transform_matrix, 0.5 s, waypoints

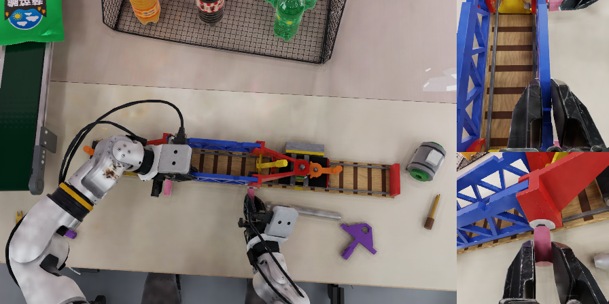R 261 -72 33, 86 23 -45, -3 -87 -49, 14. L 302 46 69, -4 -72 -69, -100 6 0, 8. Camera 139 -29 850, 26 1 -97, 3 -100 0
right matrix: 0.501 -0.028 0.865 0.261 -0.439 -0.870 0.226 -0.072 0.746 -0.492 -0.448 0.033; gripper: 0.014
left matrix: -0.038 -0.998 -0.045 0.302 -0.691 0.059 -0.721 0.046 0.722 0.004 -0.692 0.069; gripper: 0.008

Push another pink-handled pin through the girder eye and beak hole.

right matrix: 0.502 -0.031 0.864 0.260 -0.439 -0.870 0.223 -0.072 0.746 -0.491 -0.450 0.032; gripper: 0.000
left matrix: -0.034 -0.998 -0.047 0.300 -0.700 0.057 -0.712 0.047 0.714 0.009 -0.700 0.065; gripper: 0.024
